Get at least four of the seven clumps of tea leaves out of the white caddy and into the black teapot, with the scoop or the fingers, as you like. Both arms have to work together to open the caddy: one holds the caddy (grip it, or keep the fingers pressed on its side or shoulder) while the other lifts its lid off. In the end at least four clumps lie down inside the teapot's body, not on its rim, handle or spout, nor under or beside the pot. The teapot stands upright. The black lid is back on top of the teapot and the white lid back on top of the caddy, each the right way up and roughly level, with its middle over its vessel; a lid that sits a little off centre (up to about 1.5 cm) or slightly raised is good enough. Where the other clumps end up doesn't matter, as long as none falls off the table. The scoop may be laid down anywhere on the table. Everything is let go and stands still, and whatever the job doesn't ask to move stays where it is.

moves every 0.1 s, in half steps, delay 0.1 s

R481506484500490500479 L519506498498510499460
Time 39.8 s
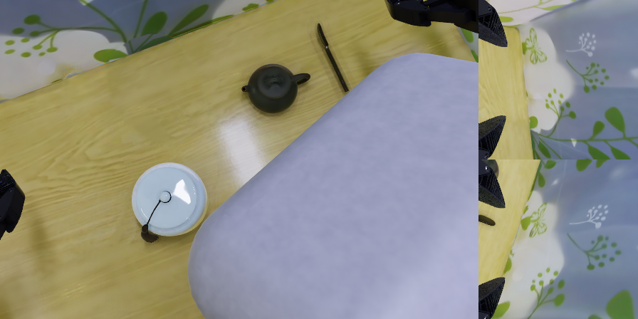C581 R556664348446560559575501566093e598652237 L407662272483557580598498522092e470652171

R465510467498480499479 L538512494496520500460
R442522445496468498483 L560524487493534501460
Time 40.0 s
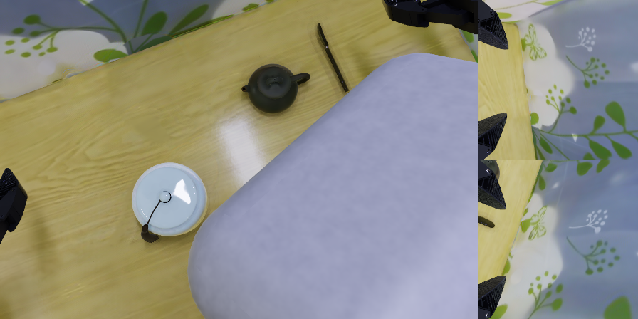C581 R554664347444560557572501570084e599651236 L410662272487558581599498517078e469652169

R428524434497460496493 L575530483491544500472
R420532422495456496500e563472497 L582536477488546501485
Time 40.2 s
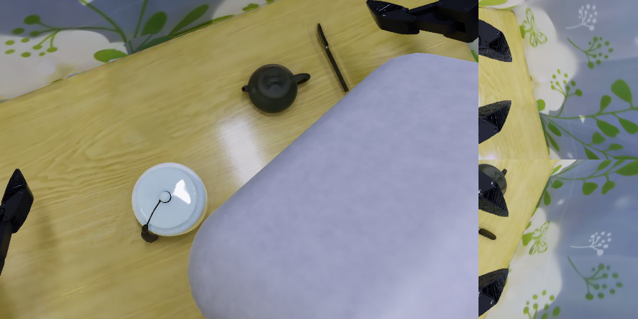C581 R547666341437560549562501578072e602650235 L417664271499559581600498503051e469649164

R418530421496454494500e570470512 L586536479490548502493e470456432
R421534420496452494500 L590536479490550502500e464454441
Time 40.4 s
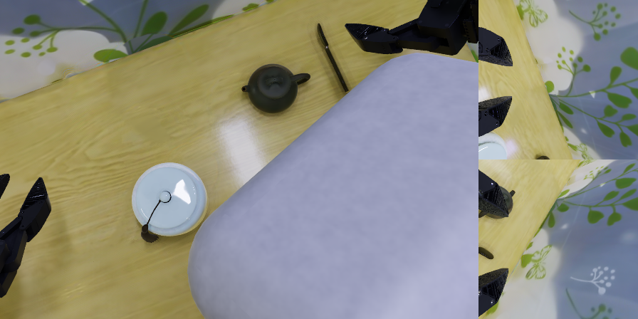C581 R539668333431562538549501587072e608647235 L426667269512561578599499486042e467646158

R415530419497452496500 L587538476489550504500
R418532421496454494500 L590538479489550504500
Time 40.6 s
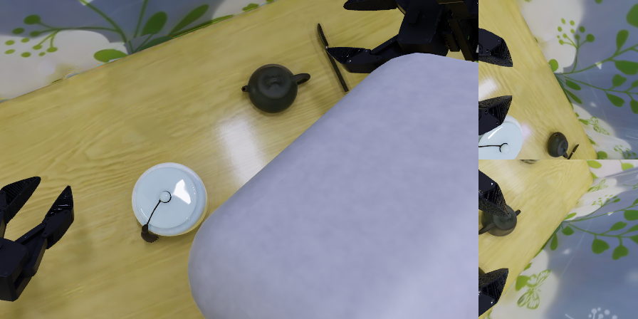C581 R530671326427563526533500594072e613645238 L435670267525564573595500468041e463641152

R418528421498452495500 L592538480489550504500
R417526424500452496500 L585534481491546505500
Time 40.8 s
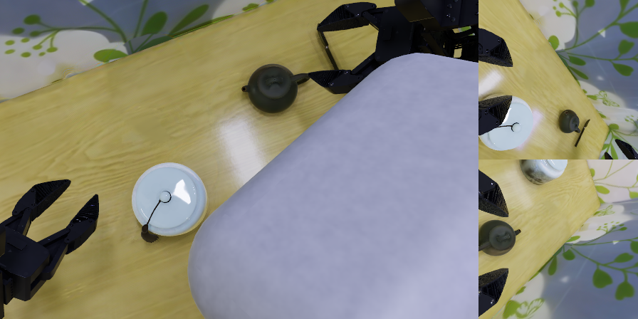C581 R522674317425565512517501599072e616644243 L444673266536567565587500451041e459638150

R418528422500454496500 L580530481494544504500
R417526424500454496500 L561524485496534505500
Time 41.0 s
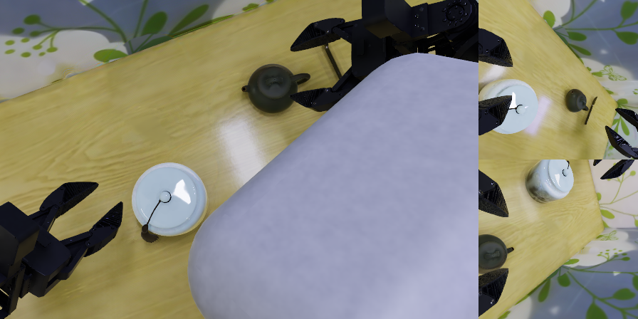C581 R513677310425566500500501600072e617644250 L452676264545569557578500438041e454636149

R417526424500452496500 L544518488496524503500
R416524426503452495500 L523510493497514501500
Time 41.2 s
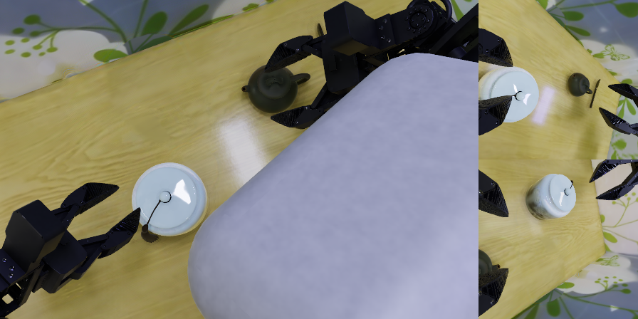C581 R505680302427567487484501599072e615645258 L458678263550570551571500430041e450634149

R417524424504452495500 L507504499
R418522425504454497500
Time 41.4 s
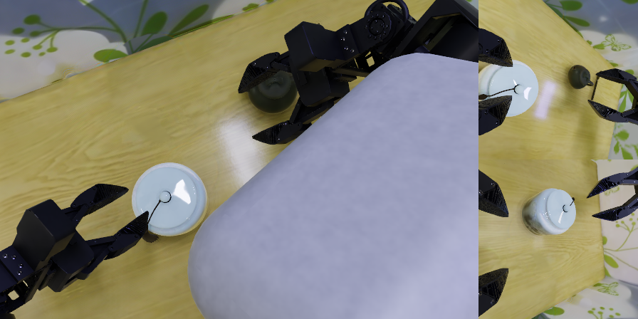C581 R497682294431569476467501594072e611646266 L460679262552570548568500427041e449634149

R423524430502456496500
R434518444504464497500
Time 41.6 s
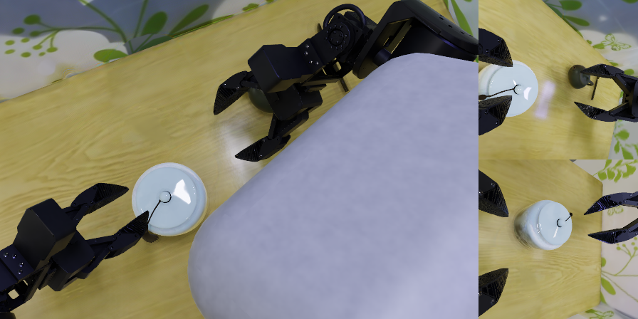C581 R489685286437570465452501588072e604647273 L460679262552570548568500427041e449634149

R448514457503472499500
R473508478500484500500
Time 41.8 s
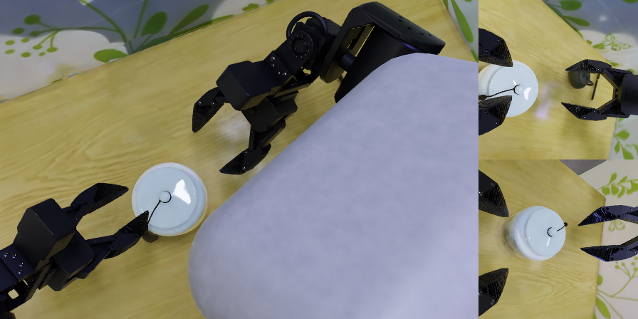C581 R483686281442570459442500581072e598648278 L460679262552570548568500427041e449634149

R491502496
hold
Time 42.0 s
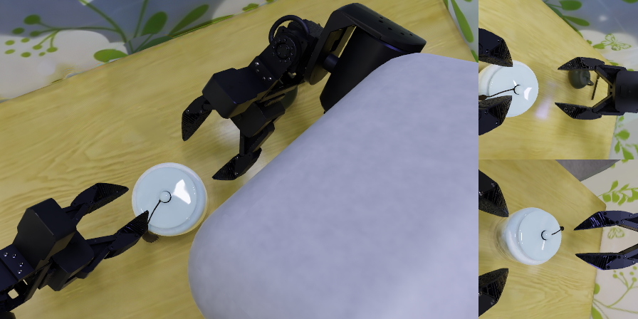C581 R480687279444571456439500579072e595648279 L460679262552571548568500427041e449634149

hold
hold
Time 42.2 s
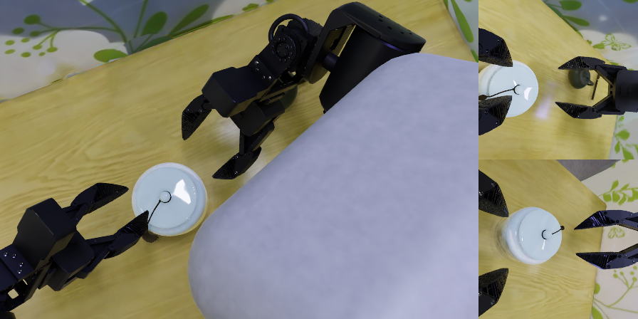C581 R480687279444571456438500579072e595648279 L460679262552571548568500427041e449634149

R492516480 L516512494
R483532465 L531524491
R480538455 L542534500
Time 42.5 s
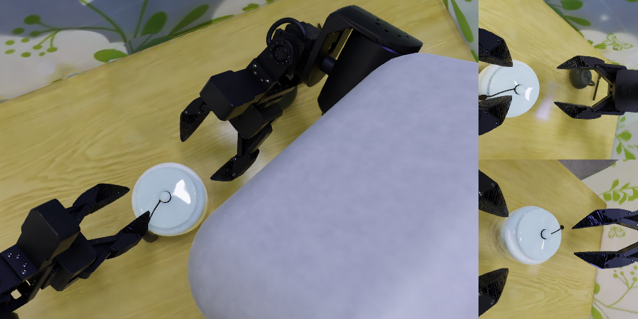C581 R479689278444570457439500579072e594649279 L461681262551571548568500427041e449634149

R478536458 L540538515
R480522468 L532530517
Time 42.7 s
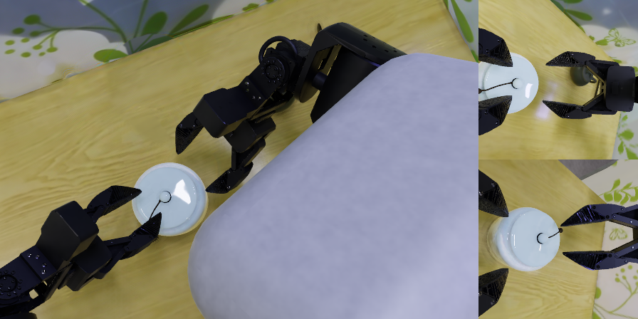C581 R477693273444570457439500579072e593650276 L465685262551571548568500427041e451634148

R483512476 L523522516
R489506490 L511512510
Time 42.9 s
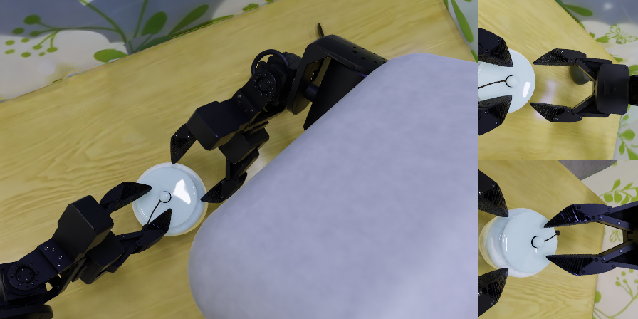C581 R475694270444570456438500579072e591651275 L468687264552571548568500426041e451635150

R497504496 L505502504
hold
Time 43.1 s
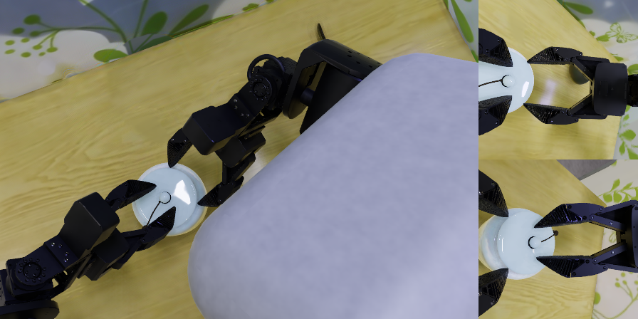C581 R474695269444570456438500579072e591651275 L469688264552571548568500426041e451636150

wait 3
R502504501
hold
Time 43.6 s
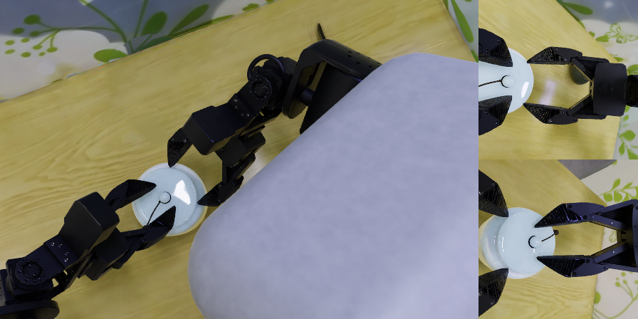C581 R474695269444570456438500579072e591651275 L469688265552571548568500427041e451636150

R502506501
R501508503
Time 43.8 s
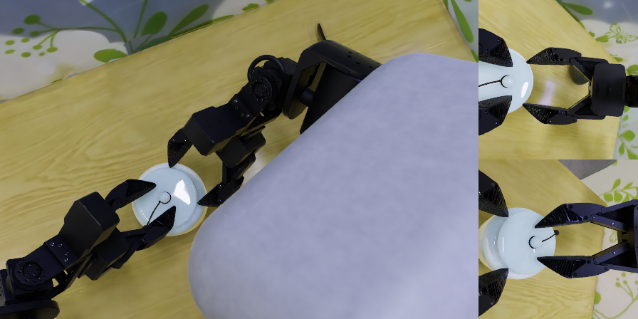C581 R474695269444570456438500579072e591651274 L469688265552571548568500427041e451636150

R501508503
R502506501
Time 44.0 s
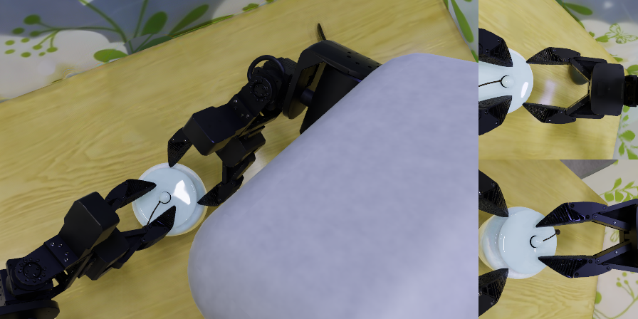C581 R474696270444570456438500579072e591651274 L469688265552571548568500427041e451636150

R504506500
R504506500
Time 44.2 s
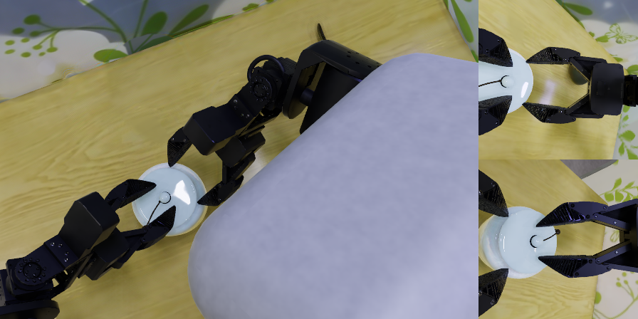C581 R474696270444570456438500579072e591651274 L469688265552571548568500427041e451636150

R503504499
hold
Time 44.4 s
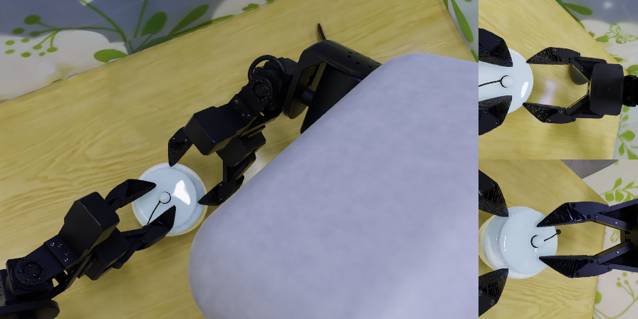C581 R474696270444570456438500579072e591651274 L469688265552571548568500427041e451636150

R503504499
R503504499
hold
L500500500500498500460
L500500500500498500460
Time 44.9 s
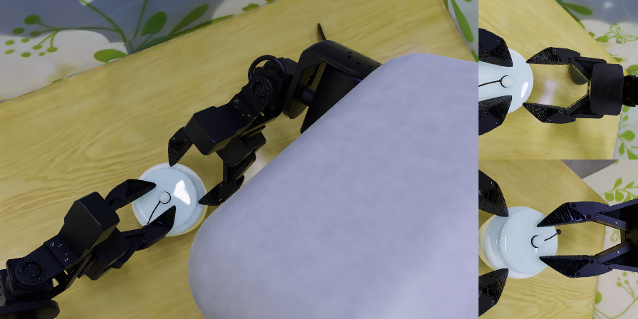C581 R474696270444570456438500579072e591651274 L469688265552571548568500427035e451636150

L501502498500500500471
R501502498 L499504497500500500486
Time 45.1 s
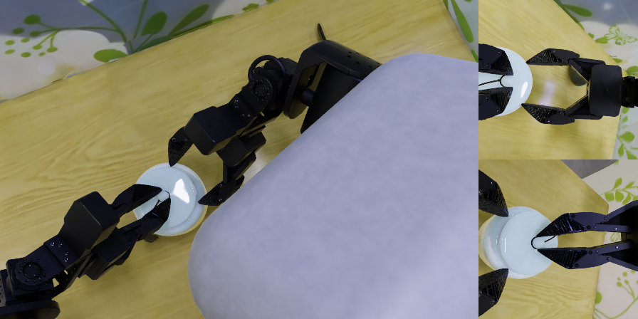C581 R474696270444570456438500579072e591651274 L469688265552570549568500427015e451636150

L499502497500500500486
L499502497498500499486
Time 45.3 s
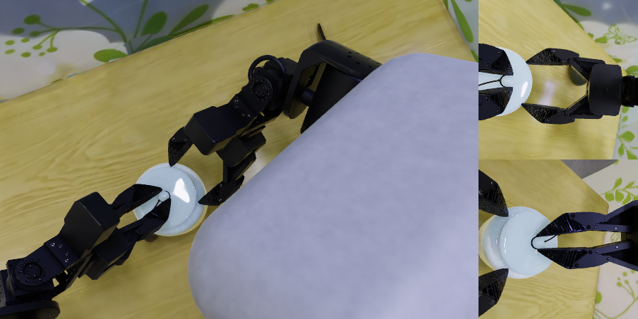C581 R474696270444570456438500579072e591651274 L469688265552570549568501427015e451636150

L499496497
L499488497
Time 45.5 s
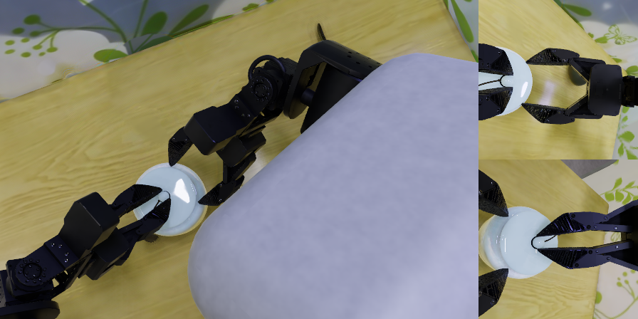C581 R474696270444570456438500579072e591651274 L469688265552570548568500427015e451636150

L502470492
R500500500 L504456487
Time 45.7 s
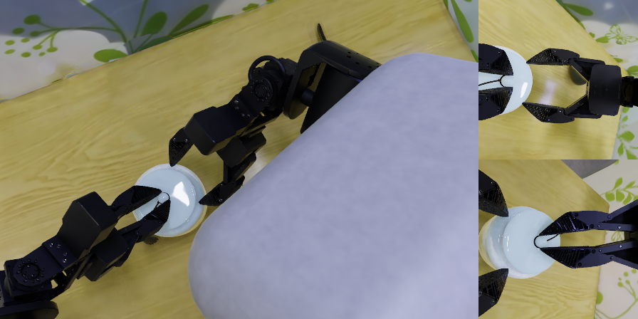C581 R474697270444571456438500579072e591651274 L469687264552571548569499427015e451635150

L513472451
L519490418
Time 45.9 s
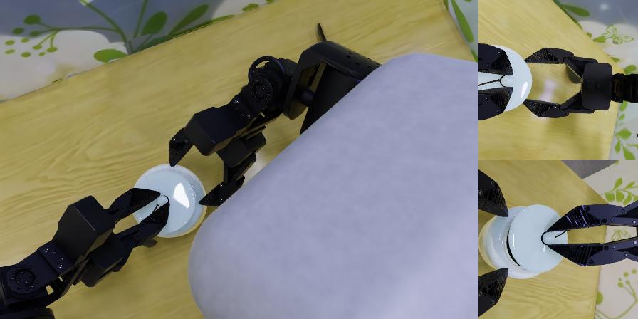C581 R474697270444571456438500579072e591651274 L469683262552571548568500427015e452633147

R500500500 L525504392
R500502500 L526506386
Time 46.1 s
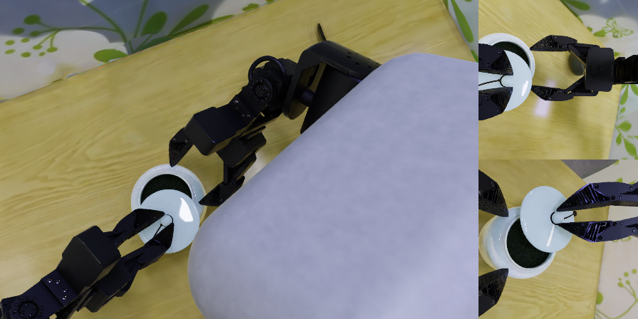C581 R474697270444571456438500579072e591651274 L472682253552570548568500426015e459626139

L522518400
L518528417
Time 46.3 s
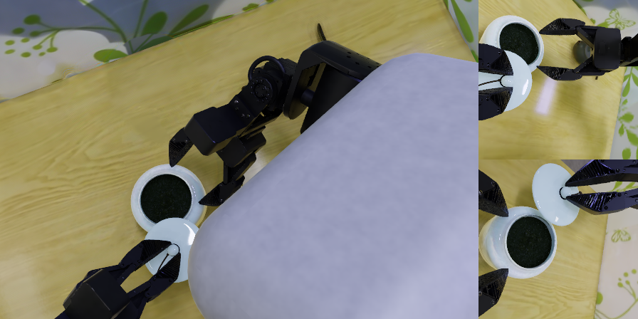C581 R474697270444570456438500579072e591651274 L474683242552570548568501426015e466617131

R502502501 L510548443
L508564460
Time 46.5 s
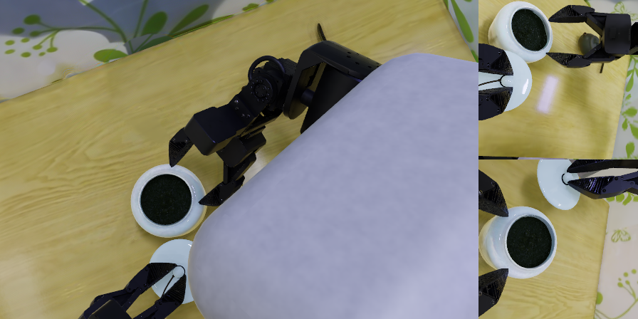C581 R474697270444570456438500579072e591651274 L476687235552571548568500427015e471610128

R502504501 L508580479
L506592492
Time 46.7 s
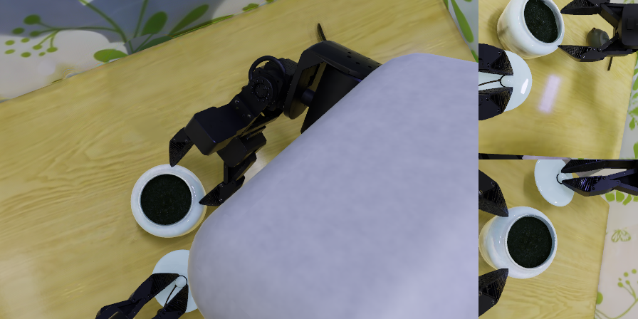C581 R474697270444570456438500579072e591651274 L476694231551571548568500427015e472610128

L502582501
L503566504
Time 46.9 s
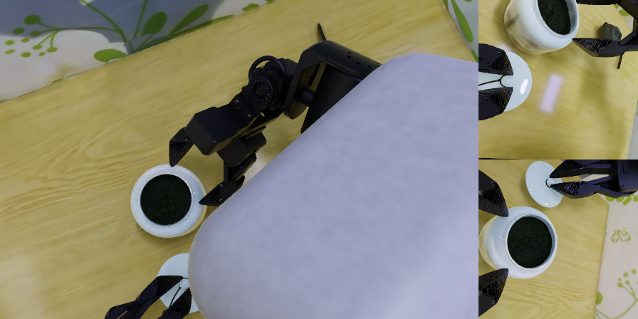C581 R474697270444570456438500579072e591651274 L476704230552571548569499427015e470614129

L502544505
L501528507
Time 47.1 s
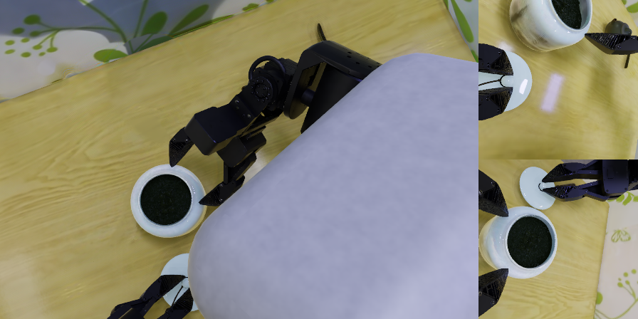C581 R474697270444570456438500579072e591651274 L477710230552571548569499427015e469617131

L499512506
L499502506
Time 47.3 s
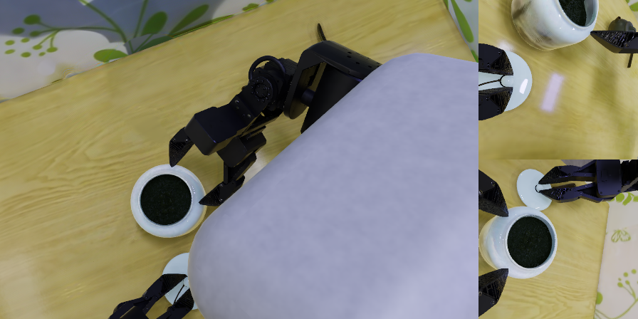C581 R474697270444570456438500579072e591651274 L477712230552571548568499427015e469618132

hold
hold
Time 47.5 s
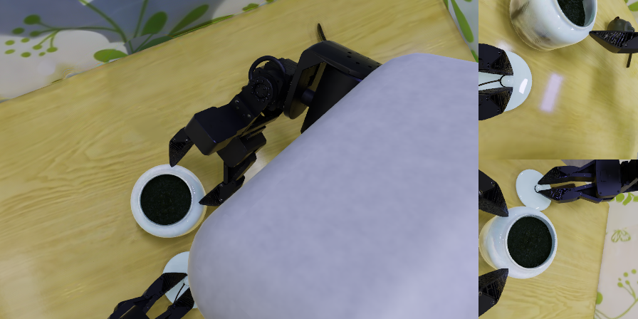C581 R474697270444570456438500579072e591651274 L477712231552570548568499427015e469619132

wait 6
L497502501499500502516
L497502501499500502516
L499500502502500501514
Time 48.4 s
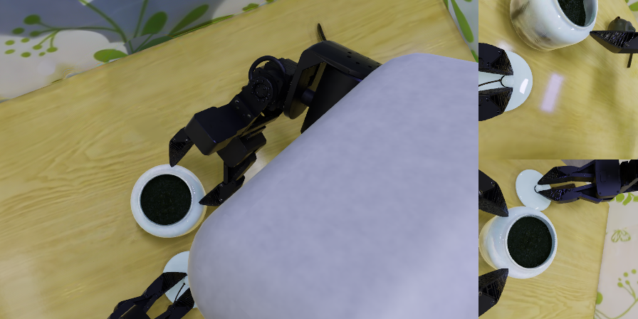C581 R474697270444570456438500579072e591651274 L477713230552571548568499427021e469619132

L501498503503500499505
hold
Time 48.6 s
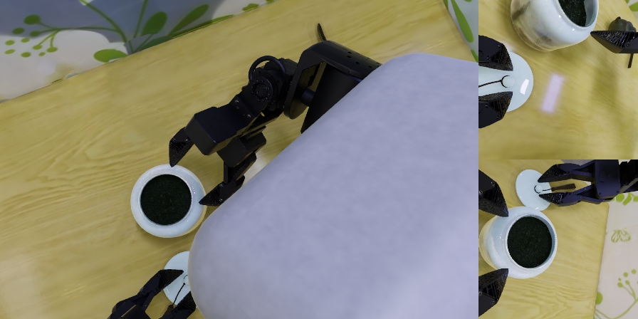C581 R474697270444570456438500579072e591651274 L477713231552571548568500427029e469619132

hold
hold
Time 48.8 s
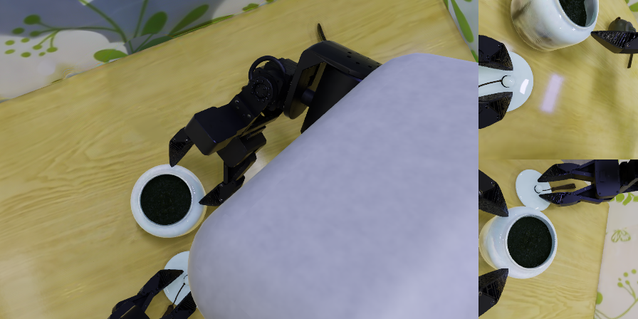C581 R474697270444570456438500579072e591651274 L477713231552571548568500427030e469619132

hold
R519482516501502498500 L496470498499502502500
R536460531504504497500 L493442497
R551462560506512496500 L504434511496516509500
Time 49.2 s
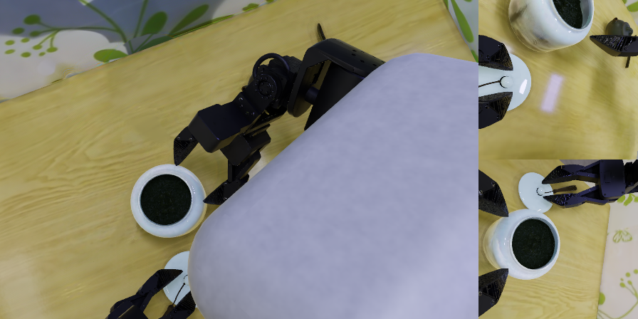C581 R477695271445571457439501579072e593651275 L476709231552571548568500426030e468617131

R565478578507518495500 L516442528491528514500
R581494595507524490500 L530432557492542521500
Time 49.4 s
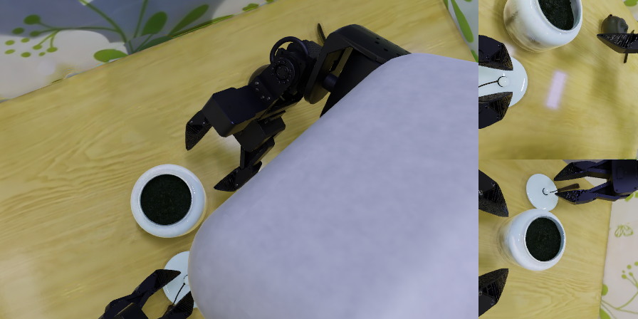C581 R483692278444573461443500582072e598649276 L477703231552574542562500422030e466616131

R586496602508526488500 L538426569491552527500
R591498606508526488500 L538428569497552525500
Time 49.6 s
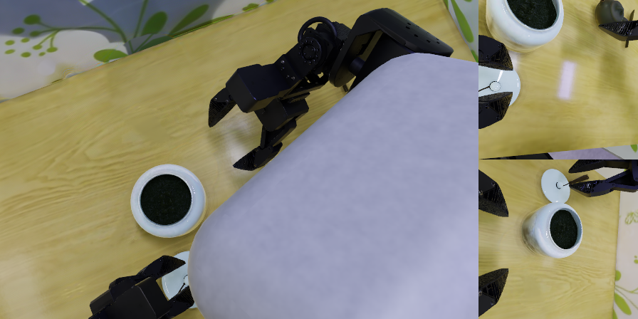C581 R492692288444576468451501587072e604646276 L479697236551581529549500413030e457621136

R591498606508526488500 L532442562500550522500
R588500603508526488500 L521460552500554522500
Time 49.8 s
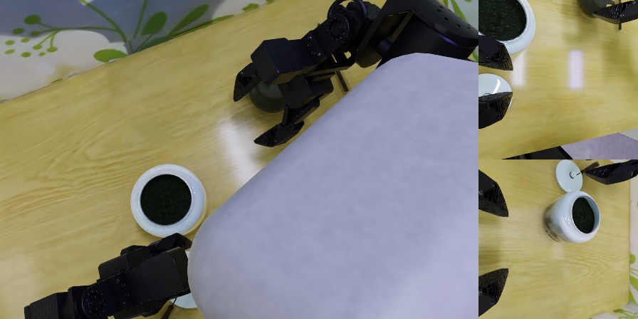C581 R501692299445580475459500591072e609644276 L482691242548586518532502405030e446629146

R582498597506526487500 L514470553501558525500
R564498575504520491500 L501486549504562529500
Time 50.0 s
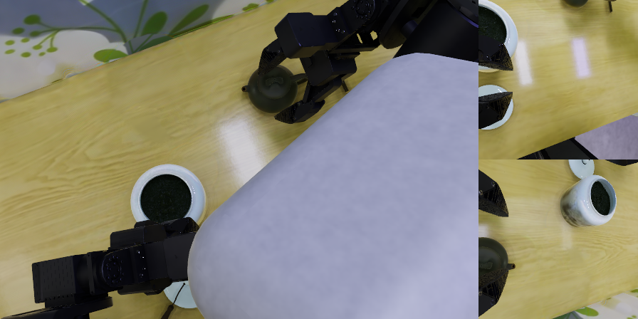C581 R510693309447583482468500595072e614641276 L484687247543590508513503401030e438635159

R546498558503514493500 L497494547507568528500e434512632
R523500527502508496500 L485504544508570529500e435492617
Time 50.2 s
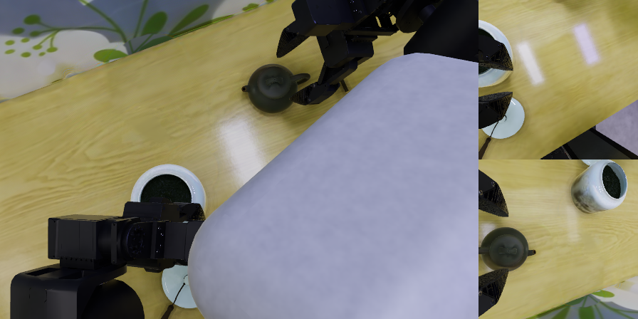C581 R516693316449585487474500597072e616639277 L484686251535594500489505401030e432638172

R506496510 L475512539509572531500
R499496502 L473512533508572524500
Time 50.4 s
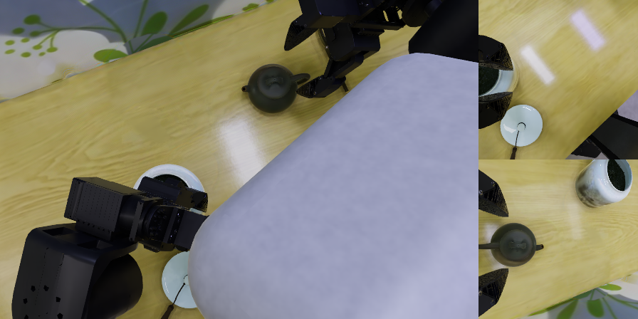C581 R518693318449585488477500597072e617639277 L482686255524597496463505407030e426638184

R496496503 L473510533507572517500e454464578
R496496503 L462508533505572513500e449452578
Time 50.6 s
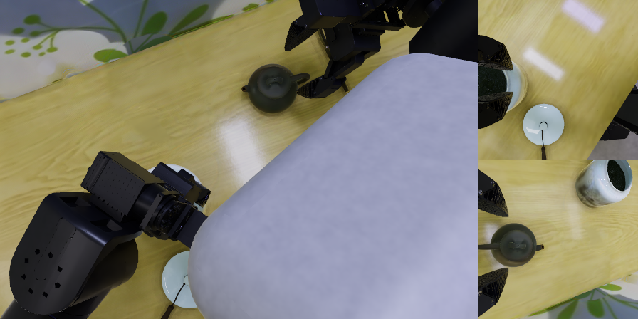C581 R518693318449585488477500597072e617639277 L480687258516599493439504421030e422636192

R497496501 L453506528503574512500
L452504526498570508500
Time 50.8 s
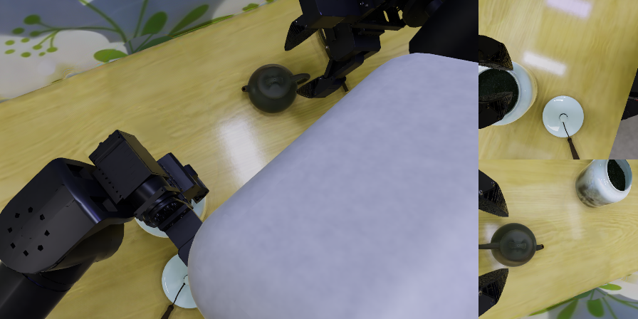C581 R518693318449585488477500597072e617639277 L476688261509599491419502441030e418631200

L456502521493568505500
L464500520493552505500e482458574
